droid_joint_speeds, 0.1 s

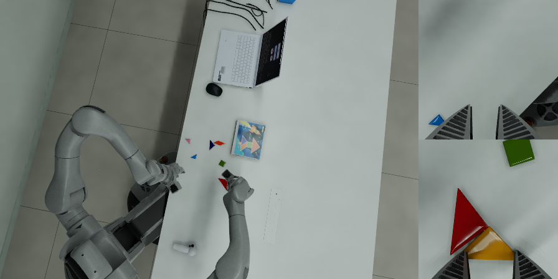R joints 34 -29 -132 -90 48 -39 44, 525 -161 18, 0 0 -100, 100 4 0, 52. L joints -46 39 126 -141 -80 57 3, 350 70 84, 17 -13 -98, -97 16 -19, 30. Camera 456 -37 1477, 9 10 -99, 76 -65 0

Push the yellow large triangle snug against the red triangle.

[0.01, 0.00, 0.00, -0.02, 0.00, -0.01, 0.00, 0.57, 0.00, 0.00, 0.00, 0.00, 0.00, 0.00, 0.00, 0.74]
